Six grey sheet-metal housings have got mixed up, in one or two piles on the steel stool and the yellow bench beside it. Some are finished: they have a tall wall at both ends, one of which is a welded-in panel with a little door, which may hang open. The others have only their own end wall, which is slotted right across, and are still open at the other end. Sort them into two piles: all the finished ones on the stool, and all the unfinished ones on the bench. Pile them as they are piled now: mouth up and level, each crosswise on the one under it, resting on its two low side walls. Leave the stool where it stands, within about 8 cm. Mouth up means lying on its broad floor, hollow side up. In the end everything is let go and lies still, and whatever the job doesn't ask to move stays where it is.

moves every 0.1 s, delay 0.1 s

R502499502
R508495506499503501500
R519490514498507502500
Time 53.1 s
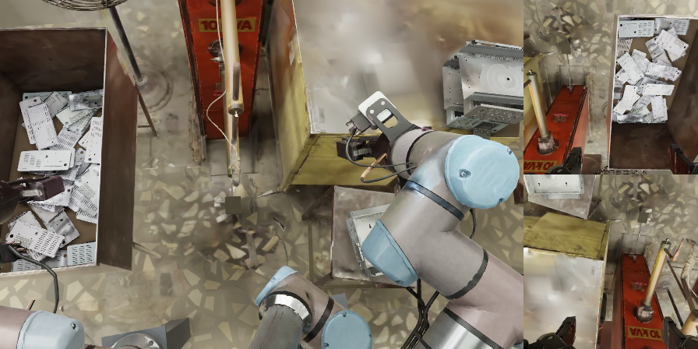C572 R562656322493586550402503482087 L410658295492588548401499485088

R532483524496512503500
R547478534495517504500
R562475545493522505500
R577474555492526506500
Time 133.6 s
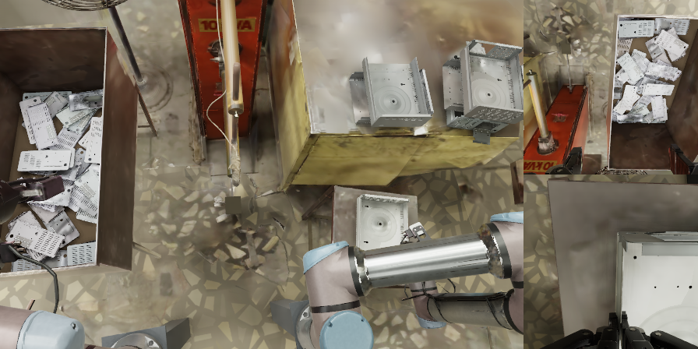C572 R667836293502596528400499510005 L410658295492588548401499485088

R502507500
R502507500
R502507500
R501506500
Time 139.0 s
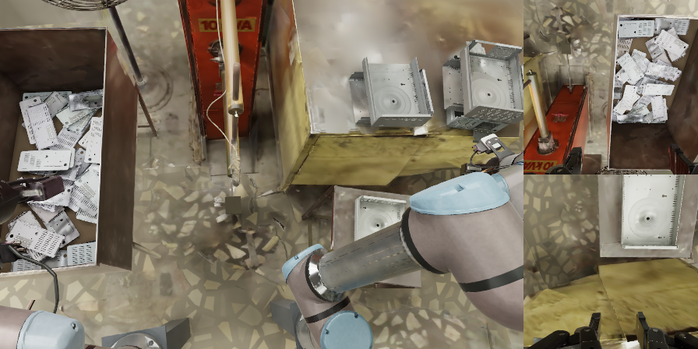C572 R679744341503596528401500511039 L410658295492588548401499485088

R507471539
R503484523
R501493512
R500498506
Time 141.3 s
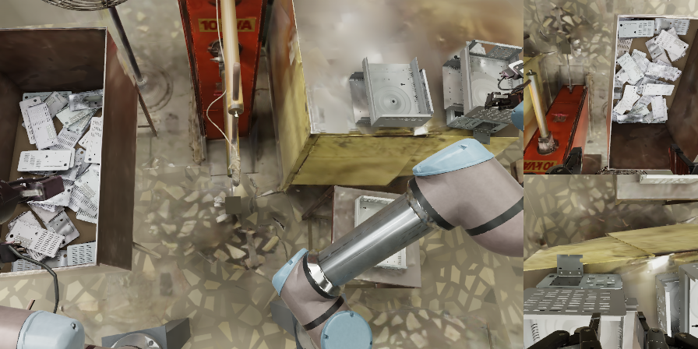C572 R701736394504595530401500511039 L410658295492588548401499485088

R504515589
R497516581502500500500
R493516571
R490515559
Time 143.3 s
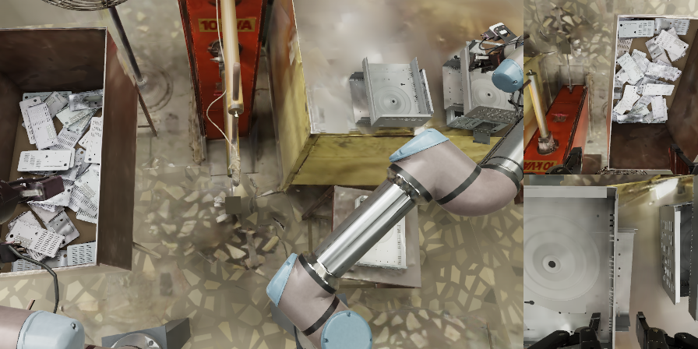C572 R699745427504594533401500511039 L410658295492588548401499485088

R503515498
R502515498
R502515498
R502514498
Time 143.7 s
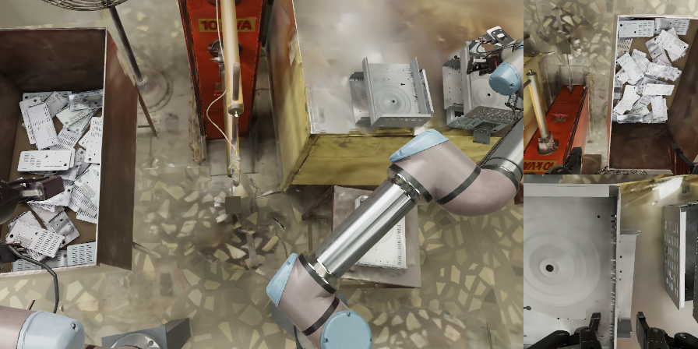C572 R700749427504594533401500511039 L410658295492588548401499485088

R502513499
R502512499
R502511499
R502510499
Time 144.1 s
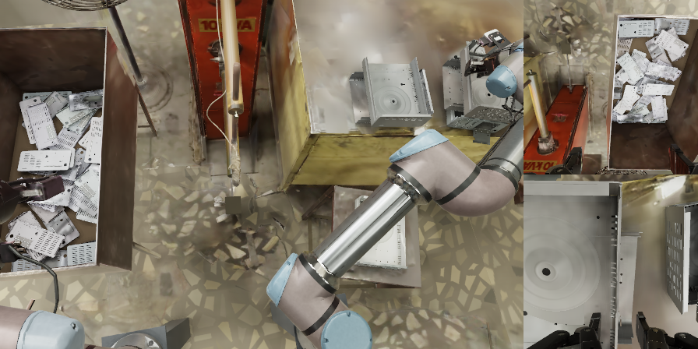C572 R700751427504594533401500511039 L410658295492588548401499485088

R502510499
R501509499
R501508498
R501507498
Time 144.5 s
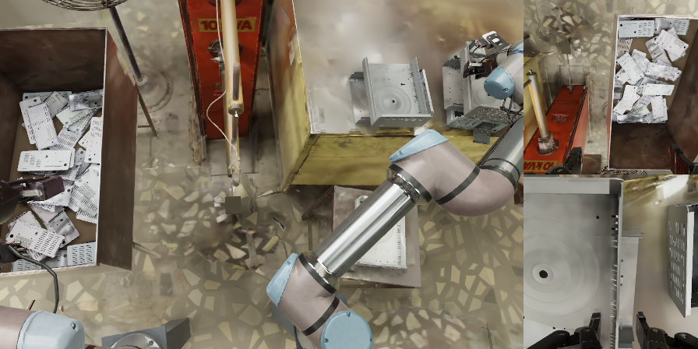C572 R700753427504594533401500511039 L410658295492588548401499485088

R501506498
R502505499
R502505499
R502505499
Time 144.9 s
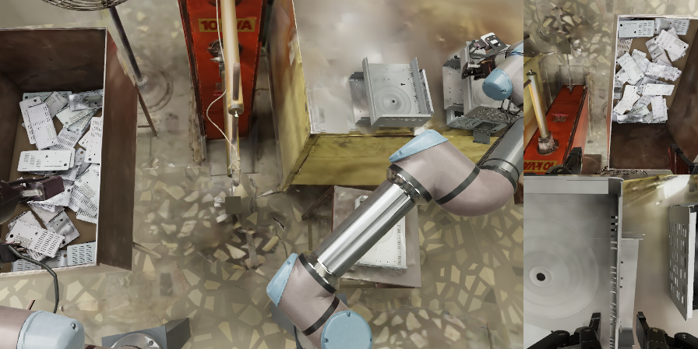C572 R700755427504594533401500511039 L410658295492588548401499485088

R502505499
R502505499
R502505499
R501505499
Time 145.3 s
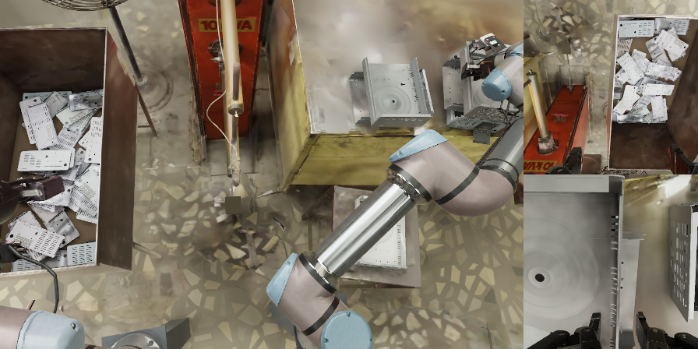C572 R700756427504594533401500511039 L410658295492588548401499485088

R501505499
R501505498
R501505498
R501504499
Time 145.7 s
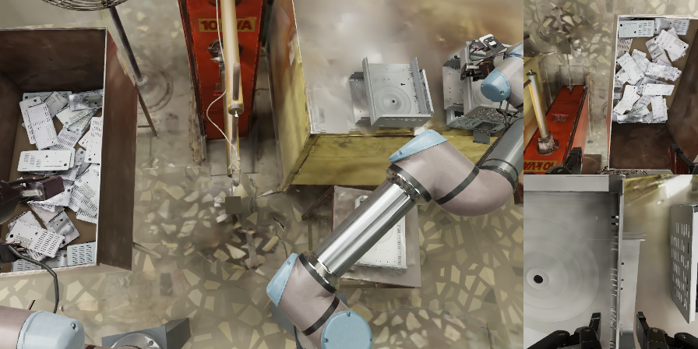C572 R700757427504594533401500511039 L410658295492588548401499485088

R502503499
R502501499
R502501499
R502500499
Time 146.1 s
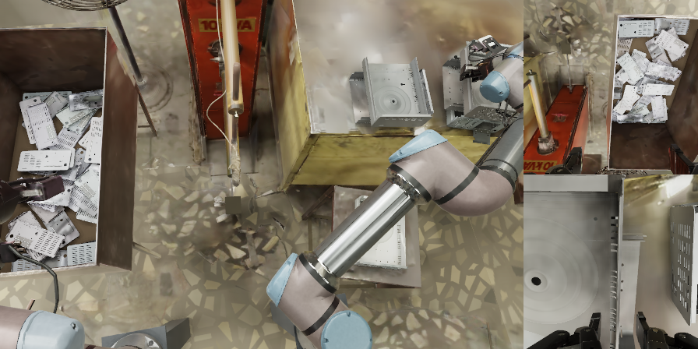C572 R700757427503594533401500511039 L410658295492588548401499485088

R502500499
hold
hold
hold
hold
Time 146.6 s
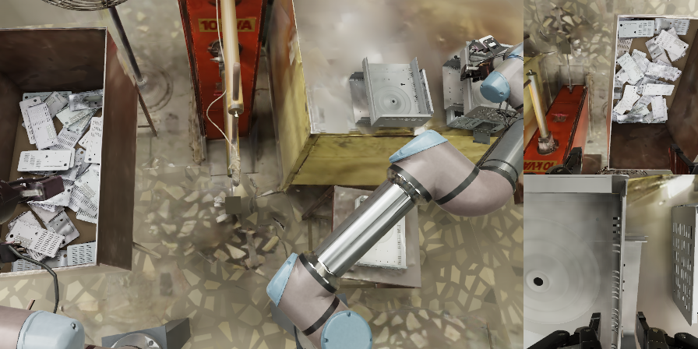C572 R700757427504594533401500512039 L410658295492588548401499485088

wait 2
R499500500500499500460
R499500500500499500460
R499500500500499500460
hold
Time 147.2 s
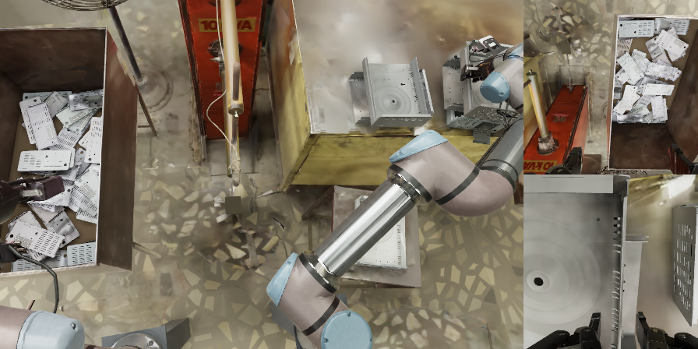C572 R700757427504594533401500511032 L410658295492588548401499485088

R500500500500500500468
R500499500500500500483
R500499500500500500495
R500499500500500500495
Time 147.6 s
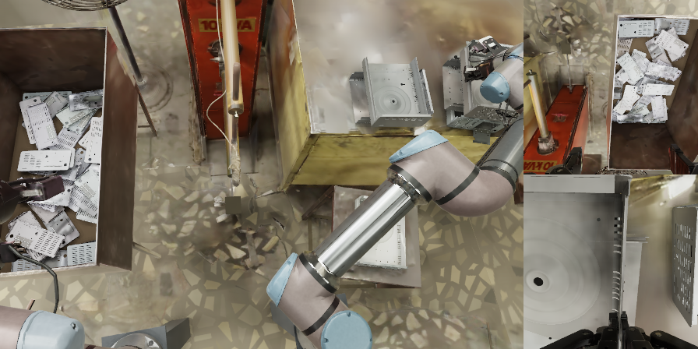C572 R700757426503594533401500511004 L410658295492588548401499485088

R500499500500500500495
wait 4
R500484500
R500469500
R496451491
R492435483
R484431468500508499495
R477433455500515500495
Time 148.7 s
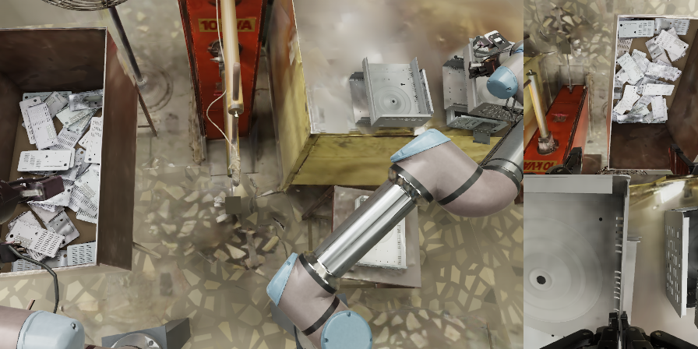C572 R698746424503594533401499511005 L410658295492588548401499485088

R472436445500521499495
R469438439501526499495
R476454451501521499495
R475455450501522499495
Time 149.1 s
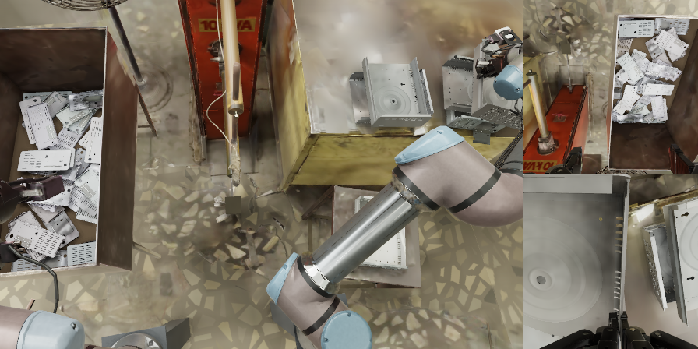C572 R692732411509595531404499528005 L410658295492588548401499485088

R474455448501523499495
R471451442500525499495
R469447437500527499495
R467445434500528499495
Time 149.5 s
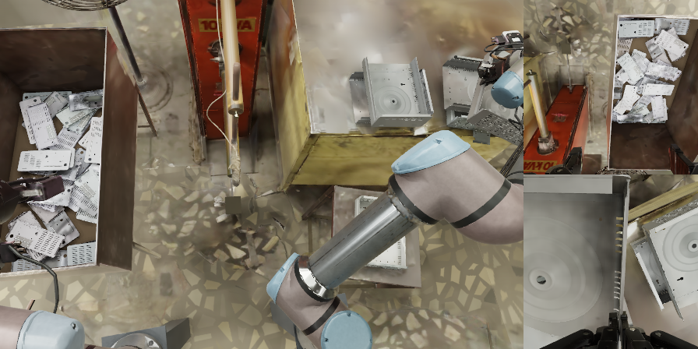C572 R685722398515595529411500546005 L410658295492588548401499485088

R475457449501522499495
R475457448501522499495
R474457447501523499495
R471453442501525499495
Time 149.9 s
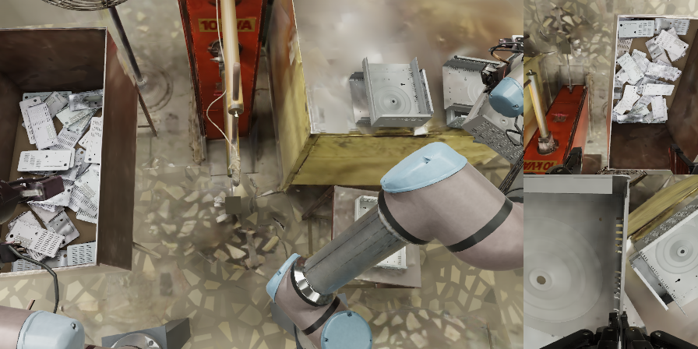C572 R678711385520595525422500563005 L410658295492588548401499485088

R477462453501520499495
R484473466500515500495
R491484480500509500495
R496491490500505500495
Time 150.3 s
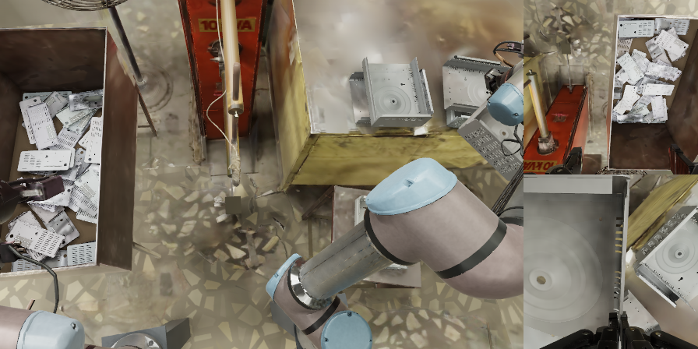C572 R673703374524595522433500574005 L410658295492588548401499485088

R499494495
R500496498
R500497499
hold
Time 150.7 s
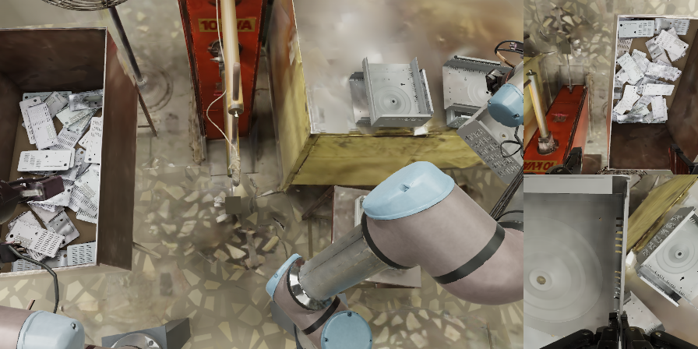C572 R673701373525595521435500576005 L410658295492588548401499485088

hold
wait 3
R502506501
R504521501500502500495
R507545500500506500495
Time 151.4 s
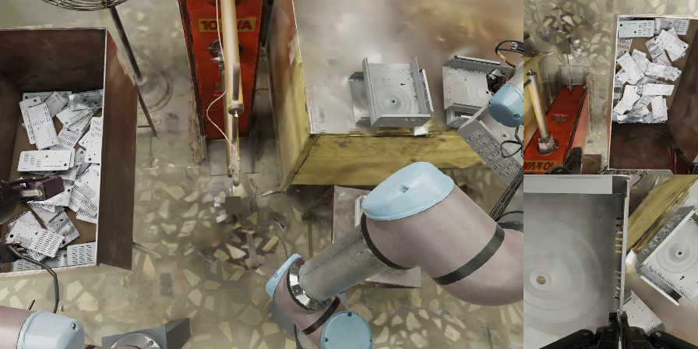C572 R673701373525594522435500576005 L410658295492588548401499485088

R510575497499511501495
R511603493499516502495
R509629486499521502495
R506606487499517502495
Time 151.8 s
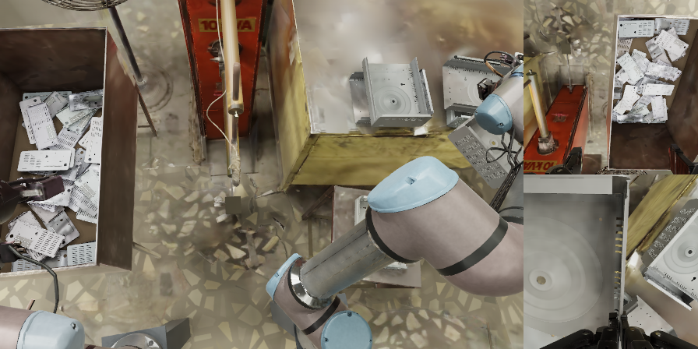C572 R675720373526595519442500582005 L410658295492588548401499485088

R500620479499520501495
R493631469499522501495
R492606473499518501495
R484620463499521501495
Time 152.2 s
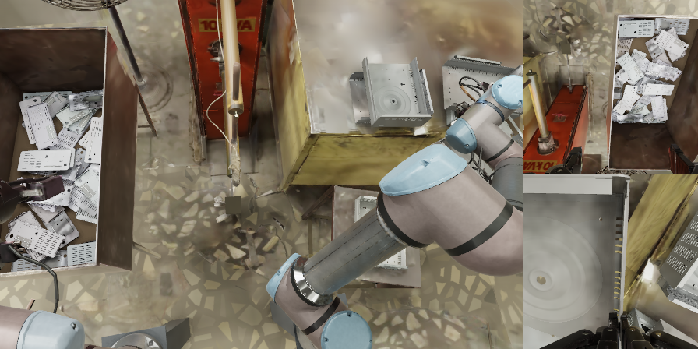C572 R675749368528595514457500590005 L410658295492588548401499485088

R476626452499524501495
R478601459500520500495
R470608448500522500495
R462607440500523499495
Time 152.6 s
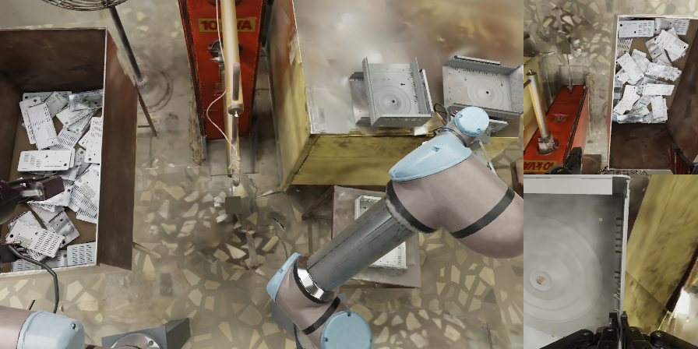C572 R671776358530595508473500596005 L410658295492588548401499485088

R468584450500519500495
R461585442500520499495
R457579439500520499495
R453576434500521499495
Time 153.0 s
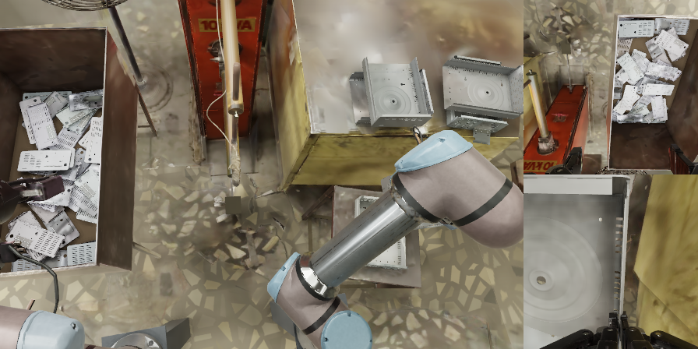C572 R662797345532595503490500599005 L410658295492588548401499485088

R453567435500520499495
R458554443499517499495
R467539456499513499495
R478525470499509499495
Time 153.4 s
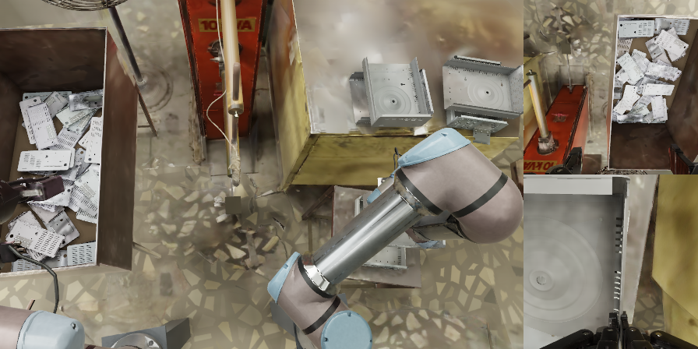C572 R652812331533594498505500600005 L410658295492588548401499485088

R487515482500505500495
R492508490
R496505495
R497503497
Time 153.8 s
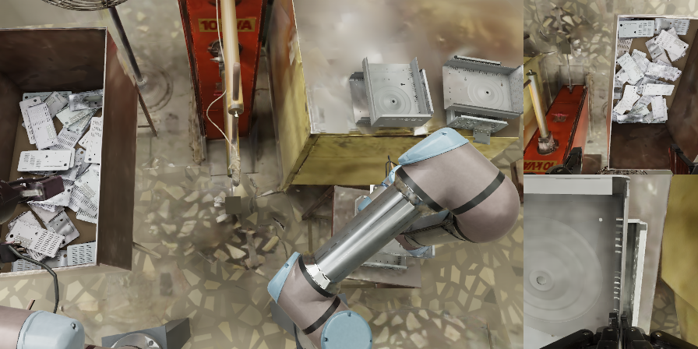C572 R649815327533594497509500600005 L410658295492588548401499485088

R498502498
R498502499
hold
hold
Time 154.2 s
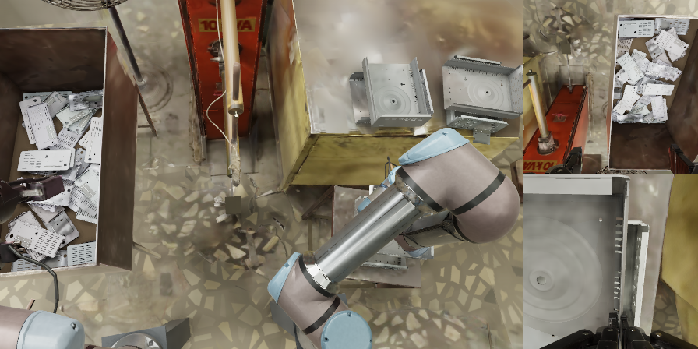C572 R648816326533594497510500600005 L410658295492588548401499485088

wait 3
R500504500
R500508500
R500512500
R501514501
R501515501
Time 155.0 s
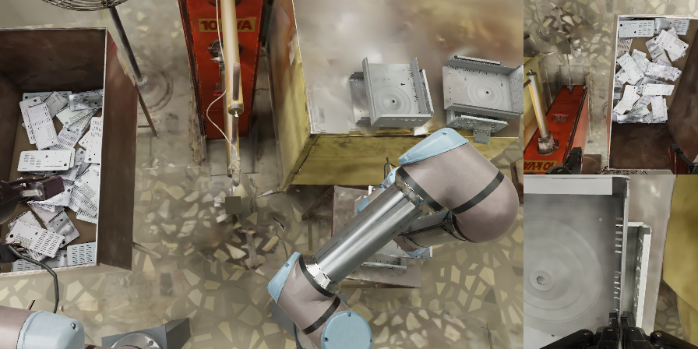C572 R648818326532595497510500600005 L410658295492588548401499485088

R501515501
R501514501
R501513501
R500511501
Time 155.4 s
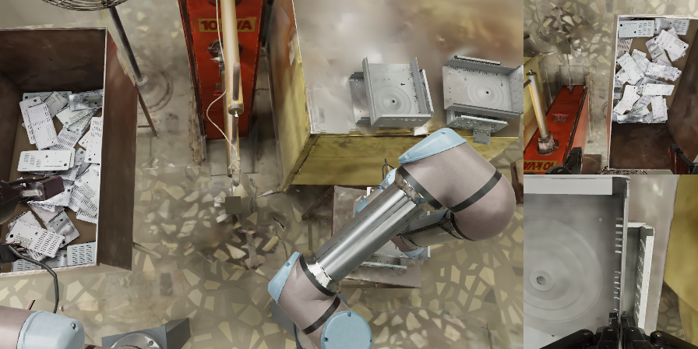C572 R648822326532595497510500600005 L410658295492588548401499485088

R500510500
R500509500
R500508500
R501507501
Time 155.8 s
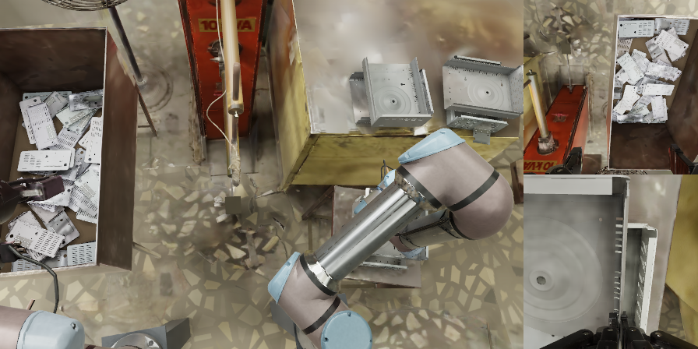C572 R648824326532595497510500600005 L410658295492588548401499485088

R501507501
R501506501
R501505501
R501505501
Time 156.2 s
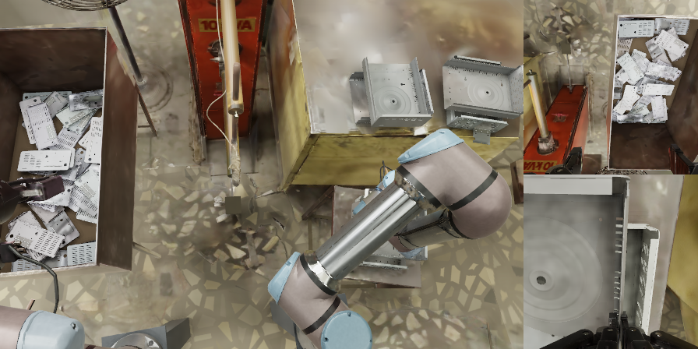C572 R648826326532595497510500600005 L410658295492588548401499485088

R501504501
R501504501
R500504500
R500504500
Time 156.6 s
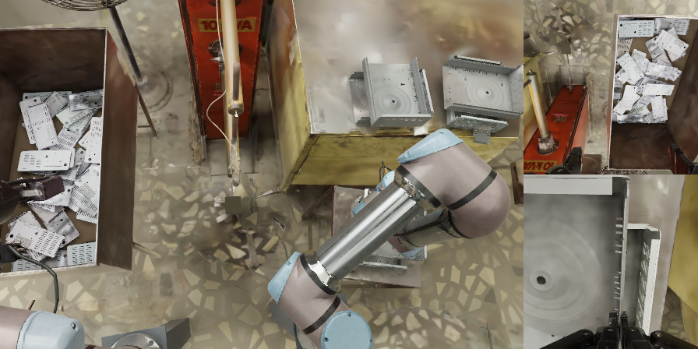C572 R648827326533594497510500600005 L410658295492588548401499485088

R500504500
R500504500
R500504500
R500504500
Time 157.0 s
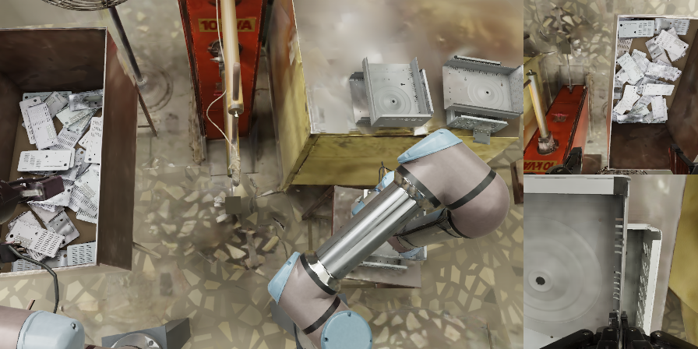C572 R648828326533594497510500600005 L410658295492588548401499485088

R500504500
R500503500
R500502500
hold
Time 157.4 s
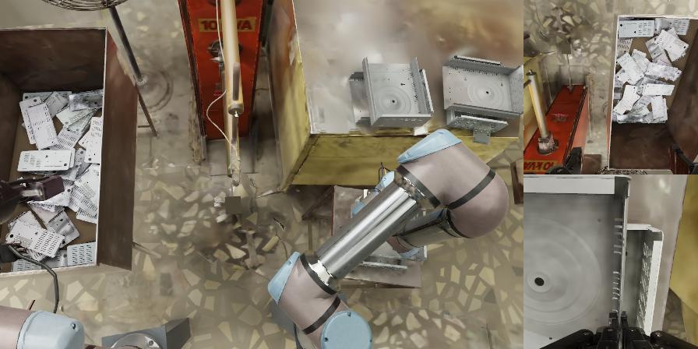C572 R648829326533594497510500600005 L410658295492588548401499485088

hold
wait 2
R500500500500500500535
R500500500500500500535
R500499500500500500535
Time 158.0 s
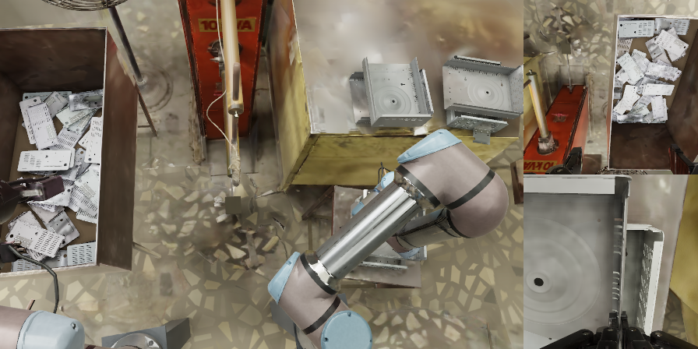C572 R648829326533594497510500600005 L410658295492588548401499485088

R500499500500500500535
R500485501500500500529
R500470501500500500514
R508452509
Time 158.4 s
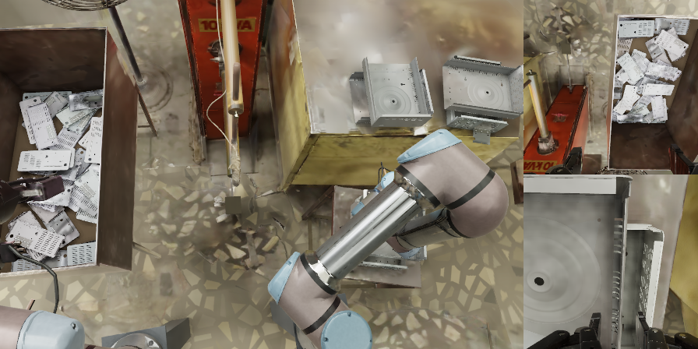C572 R648827326533594497510500600039 L410658295492588548401499485088

R516440517
R526435527
R533433535
R539434543
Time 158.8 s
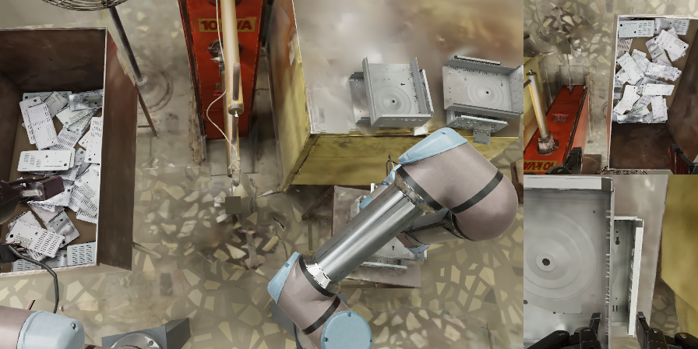C572 R652814330533594497510500600039 L410658295492588548401499485088

R543436547
R545438550
R535453538
R536454539
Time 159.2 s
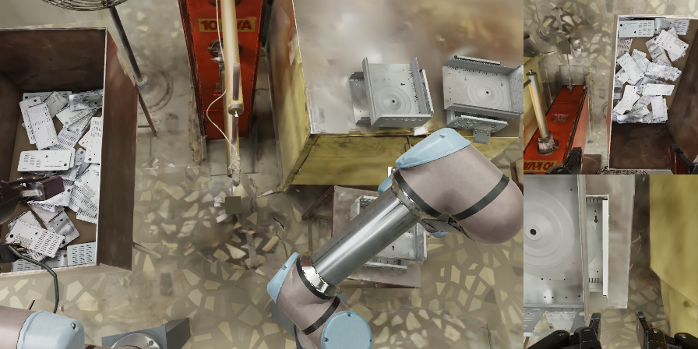C572 R663799342533594497510500600039 L410658295492588548401499485088

R538454540
R542450545
R546447549
R548445552
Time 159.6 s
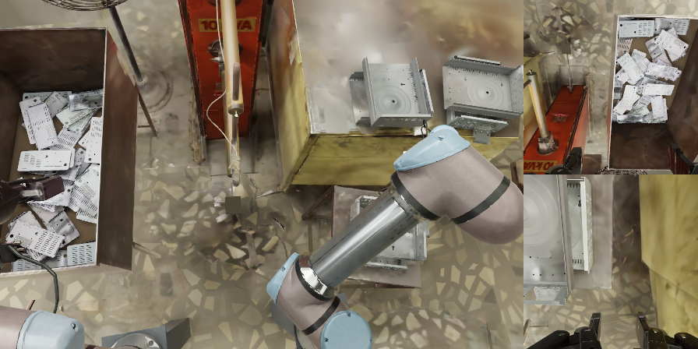C572 R672789351533594497510500600039 L410658295492588548401499485088

R549444553
R537457541
R538457541
R538458542
